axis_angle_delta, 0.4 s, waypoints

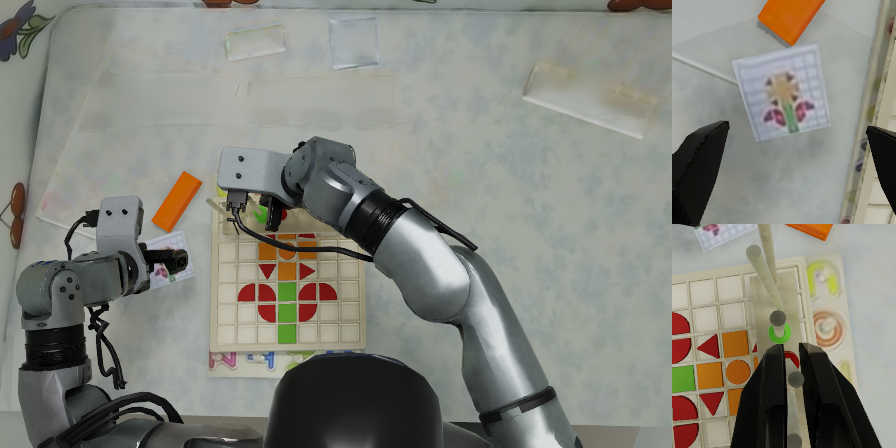R 298 160 115, -2 55 -83, 99 -8 -7, 7. L 216 322 67, 25 -1 -97, 8 -100 3, 80. Camera 132 -13 876, 17 10 -98, 4 -99 -10

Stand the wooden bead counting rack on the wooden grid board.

right position: -0.2 -0.2 -0.3; rotation: -0.90 0.44 0.00 1.1; gripper: 2.9
left position: 0.1 0.0 -0.2; rotation: 0.19 -0.50 0.85 3.4; gripper: 8.0
